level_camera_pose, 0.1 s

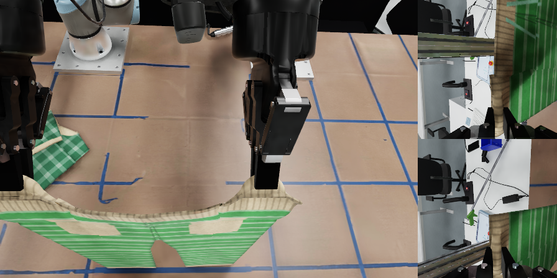R -169 261 101, 3 67 -74, -2 74 67, 12. L 74 259 108, 3 67 -74, -2 74 67, 12. Camera 810, 6 86 50, 100 -7 0
R458565275503567426498574567012 L518565277503567426498574567012

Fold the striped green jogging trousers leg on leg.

R458569280503567426498574567000 L518568282503567426498574567000
